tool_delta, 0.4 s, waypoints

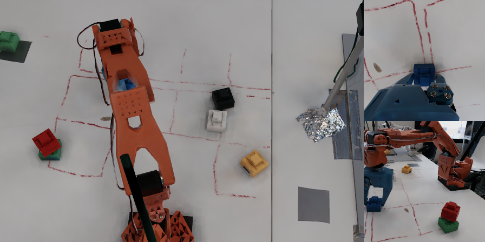R -99 747 487, 4 100 1, 34 -2 94, 30. Camera 763, 0 88 47, 100 0 0

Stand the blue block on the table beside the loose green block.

R497478452500500500483
